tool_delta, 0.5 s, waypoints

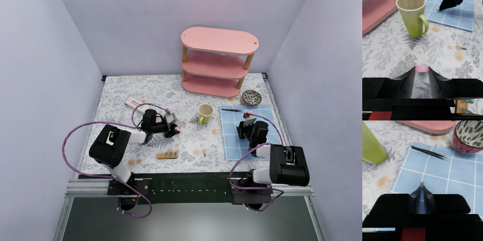R 318 919 497, -24 44 86, 96 0 27, 6. L -33 897 481, 88 35 31, 33 0 -94, 36. Camera 949, -1 86 51, 100 1 0

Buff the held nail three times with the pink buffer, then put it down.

R578452479527503488496 L555500483486501505490
